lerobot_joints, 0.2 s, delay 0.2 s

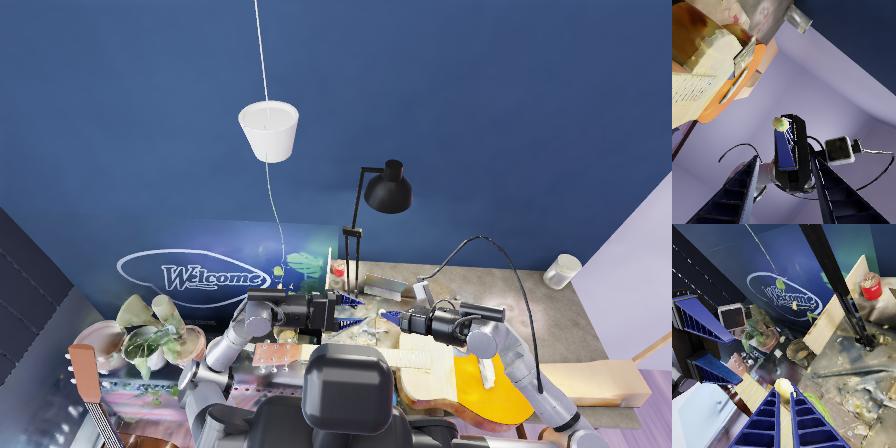R joints -3 -89 -23 -130 -129 45 -85, 352 -135 276, 44 80 -41, 59 -60 -54, 10. L joints -41 36 -9 -124 91 60 -18, 346 -67 290, 19 -96 -20, 64 -4 77, 46. Camera -128 0 1157, 68 2 -73, 5 -100 3
{"right_j1.pos": -3.1, "right_j2.pos": -89.4, "right_j3.pos": -22.5, "right_j4.pos": -129.5, "right_j5.pos": -128.7, "right_j6.pos": 45.0, "right_j7.pos": -85.3, "right_grip.pos": 10, "left_j1.pos": -41.4, "left_j2.pos": 36.2, "left_j3.pos": -8.7, "left_j4.pos": -124.1, "left_j5.pos": 90.7, "left_j6.pos": 60.3, "left_j7.pos": -17.8, "left_grip.pos": 45}

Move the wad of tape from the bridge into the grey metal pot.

{"right_j1.pos": -7.1, "right_j2.pos": -88.5, "right_j3.pos": -18.3, "right_j4.pos": -129.6, "right_j5.pos": -128.9, "right_j6.pos": 43.8, "right_j7.pos": -86.3, "right_grip.pos": 0, "left_j1.pos": -40.4, "left_j2.pos": 34.4, "left_j3.pos": -10.0, "left_j4.pos": -124.0, "left_j5.pos": 89.3, "left_j6.pos": 58.7, "left_j7.pos": -19.1, "left_grip.pos": 43}
